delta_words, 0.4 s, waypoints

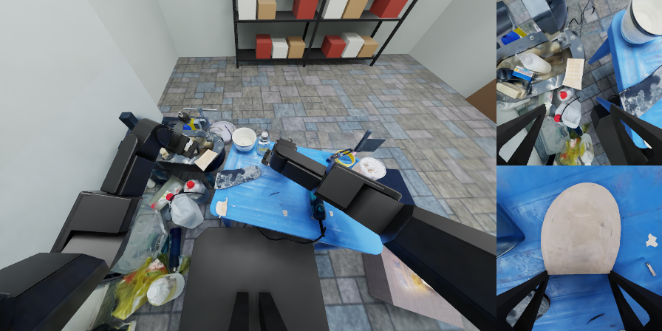R 132 555 306, 3 100 9, 89 1 -46, 92. L -246 456 345, 16 93 34, 90 0 -43, 99. Base. Camera 568, 0 87 50, 100 0 0

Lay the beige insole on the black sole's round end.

R left 4 up 16 near 10 tipnear 1 cw 1 close 5 L right 0
